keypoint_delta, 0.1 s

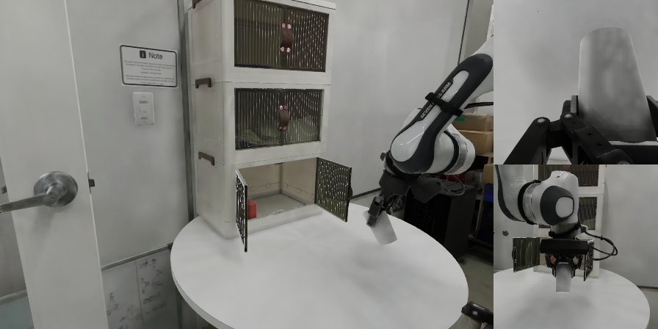R 383 358 783, -19 95 23, -76 1 -66, 63. Camera 486, 0 23 97, 100 0 0

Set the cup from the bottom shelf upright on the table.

R541516492438475516496474570
